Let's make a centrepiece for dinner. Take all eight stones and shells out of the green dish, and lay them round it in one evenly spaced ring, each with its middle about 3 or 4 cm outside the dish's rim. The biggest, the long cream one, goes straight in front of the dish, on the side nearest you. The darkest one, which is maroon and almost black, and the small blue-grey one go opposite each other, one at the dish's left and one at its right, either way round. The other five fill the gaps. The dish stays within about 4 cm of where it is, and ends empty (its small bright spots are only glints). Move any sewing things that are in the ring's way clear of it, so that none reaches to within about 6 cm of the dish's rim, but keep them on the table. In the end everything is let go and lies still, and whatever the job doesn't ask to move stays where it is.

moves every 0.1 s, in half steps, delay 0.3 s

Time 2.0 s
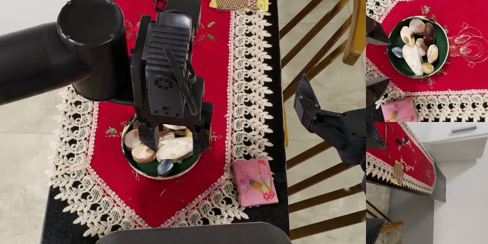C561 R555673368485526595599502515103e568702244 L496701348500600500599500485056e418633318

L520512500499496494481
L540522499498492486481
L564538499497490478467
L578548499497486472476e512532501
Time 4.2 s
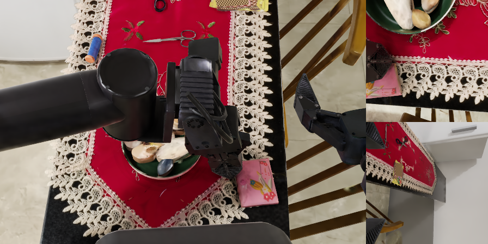C561 R555673368485526595599502515103e568702244 L520722347523597499597477497000e426648318

hold
hold
hold
hold
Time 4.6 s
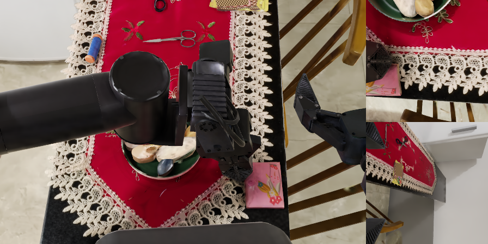C561 R555673368485526595599502515103e568702244 L523722346524597499597476497000e428648318

L498480500
L498458500
L485438506504516500514
L467434512508532503507
L448458524513546507507
L442484525515556508500
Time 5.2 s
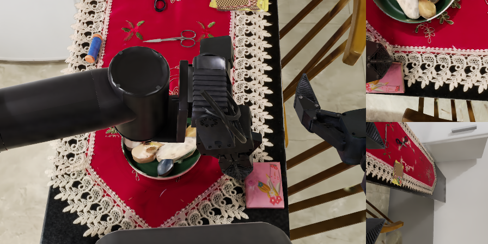C561 R555673368485526595599502515103e568702244 L522717345523597498597477494001e428646319

L434498526513558511507
L438498521511558511507
L440496521511558511510
L444496519509560511507
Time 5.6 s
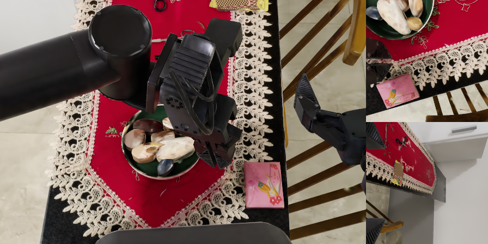C561 R555673368485526595599502515103e568702244 L512711348517598498589484458007e427639320

L446494518507560509510
L449494514505560507507
L455494509503554508509
L441490515505560511506e465418494
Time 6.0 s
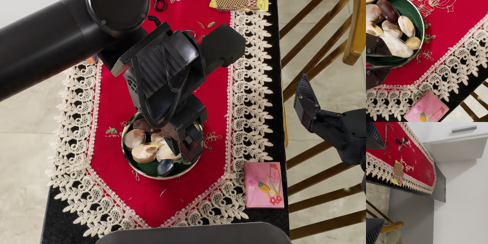C561 R555673368485526595599502515103e568702244 L498712352508600500562495422017e431635321

L438488517505558511507e463414490
L439486513503556512505e462410486
L447486508503546510500e472420485
L456488505503530510500e483438488
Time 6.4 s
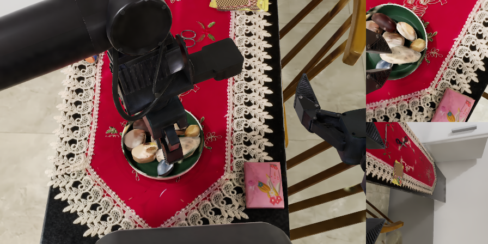C561 R555673368485526595599502515103e568702244 L492713353505600500537498407026e430627321

L473492507503510506500
L491494505
L496498502
hold
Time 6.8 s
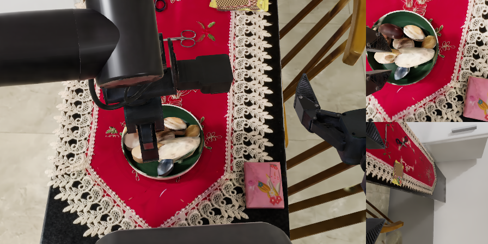C561 R555673368485526595599502515103e568702244 L485712354500600500512500401030e426616319

hold
L498512500
L500528502
L500538498
L500540496
L502532496e510504503
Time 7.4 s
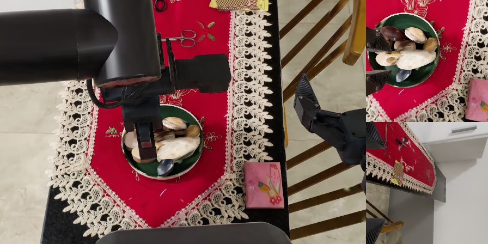C561 R555673368485526595599502515103e568702244 L485713355500600501512501401030e426615319

L500524496e510498503
L500500500500500500500
L500500500
L507494505
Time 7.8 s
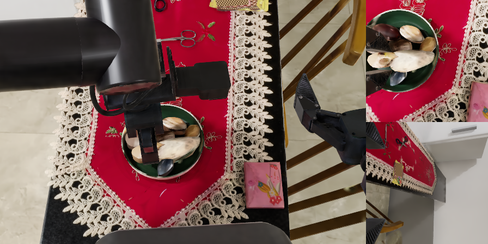C561 R555673368485526595599502515103e568702244 L485718356501600502512501401030e426618320

L502504498
L502502496
hold
L500506496498500500500
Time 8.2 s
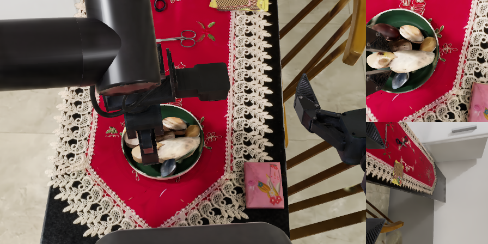C561 R555673368485526595599502515103e568702244 L485718356501600502512502401030e427617320

L499508494496500500500
L498510496
L500512500
L500508500498502502470
L500504498498502502470
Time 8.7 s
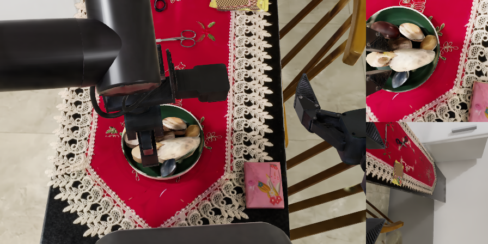C561 R555673368485526595599502515103e568702244 L485719355501600501513501401030e427617320

L500500500500500500479
L500500500500500500480
L500500500500500500480
hold
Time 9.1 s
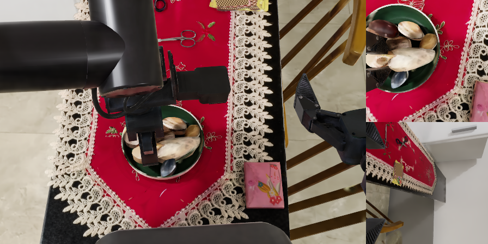C561 R555673368485526595599502515103e568702244 L485720355500600500512500401021e428618320

L500478500
L500458500
L484442484502512500490
L466436466502524500490
L451460455502532500490
L442484450504536500490
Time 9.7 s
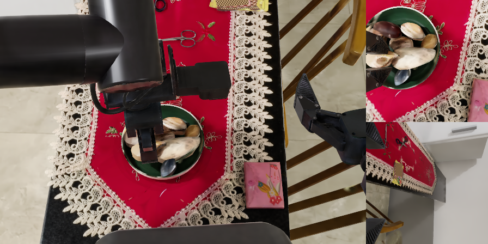C561 R555673368485526595599502515103e568702244 L484715354500600499510499400021e426615319

L448518452502528502490
L462536464500520502490
L480546480500510500490
L491548491
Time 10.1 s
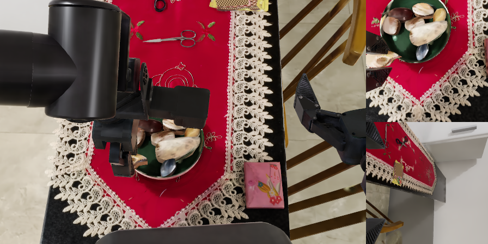C561 R555673368485526595599502515103e568702244 L476710344500600500487500401021e415607313

L498540496
L500530496
L502516500500500500514
L502506500500500500509
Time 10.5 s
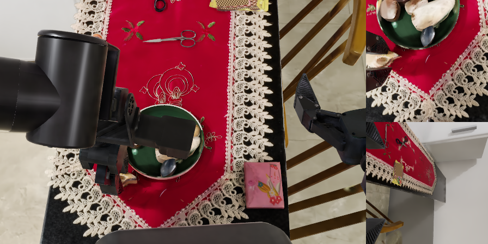C561 R555673368485526595599502515103e568702244 L472718341500600501480501402021e411610312

L500502502500500500507
L500500500
hold
hold
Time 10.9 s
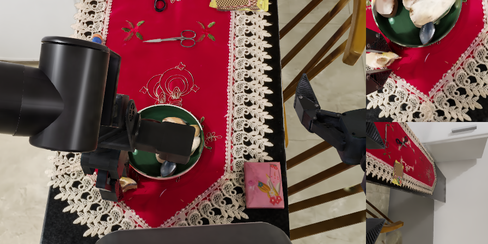C561 R555673368485526595599502515103e568702244 L472721341500600501481501402028e411611313

L500474500
L500448500
L531440545
L560448582
L576472602504502500500
L578494602
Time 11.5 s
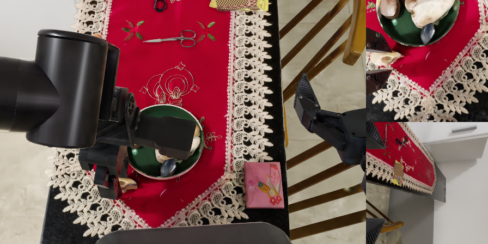C561 R555673368485526595599502515103e568702244 L473716341500600499481499402029e413609313

L566506581e576534530
L554508564500502500500e563538523
L543508541
L527504529
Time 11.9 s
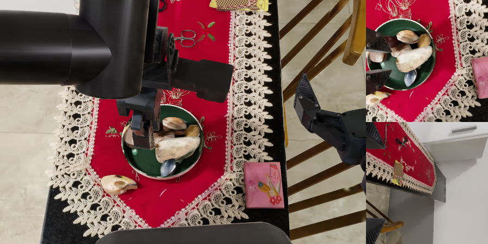C561 R555673368485526595599502515103e568702244 L487710361500600501480501402029e427608318

L514502515
L505502506
hold
hold
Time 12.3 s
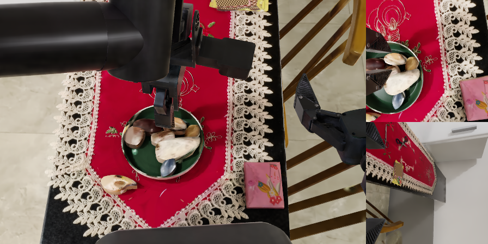C561 R555673368485526595599502515103e568702244 L494711369500600501479501402029e435613320

hold
L500508502500506500500
L502516502500510500500
L500514500498506502500
L500514500
L500516502
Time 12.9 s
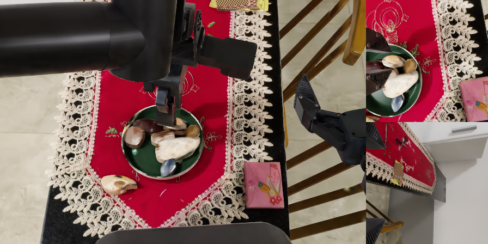C561 R555673368485526595599502515103e568702244 L494712370501600501476501403029e436613321

L500518500500502500500e490524503
L500516500e490526503
L502518496
L500514498
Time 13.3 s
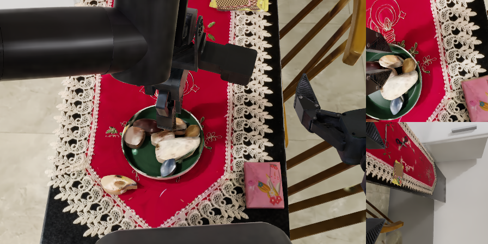C561 R555673368485526595599502515103e568702244 L494715370499600501474501403029e437615321

L500510500
L500510500
L500508498500500500471
L498508498500500500471e492516501
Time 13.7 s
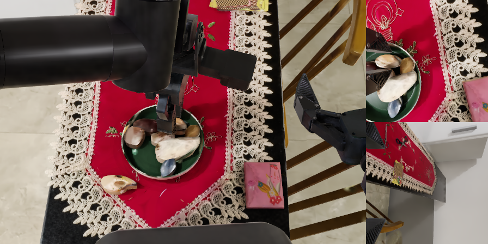C561 R555673368485526595599502515103e568702244 L494718370500600500474500404029e436619321

L498506496500500500480e492514501
L497506494498498498481
L497506494498498500481
L497506494498500500481
